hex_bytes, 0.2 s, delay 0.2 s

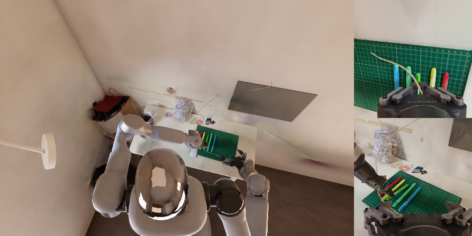R 286 1168 430, -24 58 78, 96 1 29, 102. L 164 1308 527, 35 90 26, -92 27 28, 5. Camera 1330, -2 87 49, 100 2 0

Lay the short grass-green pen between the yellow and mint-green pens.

80080080080080080000080680681F800800800FFF
